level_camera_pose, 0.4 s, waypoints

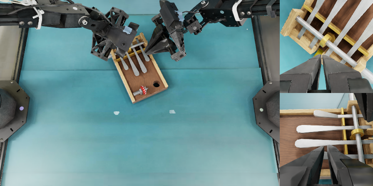R 26 605 320, -78 53 -33, -39 1 92, 0. L -60 610 354, 41 90 15, -45 34 -83, 0. Camera 685, 0 96 28, 100 0 0
R507651330422553467461501592000 L485653339541590515455534417000

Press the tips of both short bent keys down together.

R507653327423553465459501591000 L485650332556580522486535407000
